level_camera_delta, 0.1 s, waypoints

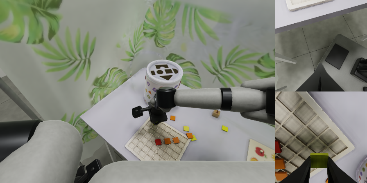R 87 568 350, 0 100 1, -11 -1 99, 24. L -130 594 119, 60 71 37, 53 0 -85, 0. Base. Camera 619, 0 72 69, 100 0 0

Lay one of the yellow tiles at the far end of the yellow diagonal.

R500503499499501501496 L500501500500500500500 B500500500
